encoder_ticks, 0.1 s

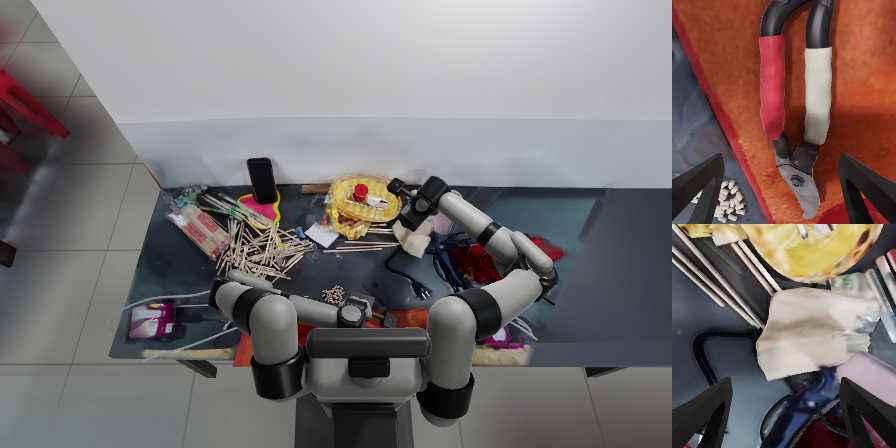R joints -49 48 -47 -108 42 75 -17, 477 -176 171, 23 11 -97, 73 -68 10, 68. L joints -40 31 -100 -134 -46 85 -66, 197 -7 63, 2 -2 -100, -95 32 -3, 71. Camera -145 35 1221, 50 1 -87, -1 -100 -2
1486,2589,1509,815,2527,2900,1855,68,1596,2399,907,518,1525,3011,1297,71

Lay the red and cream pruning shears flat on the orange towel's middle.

1486,2589,1509,815,2527,2900,1855,69,1508,2450,935,446,1557,3008,1236,78
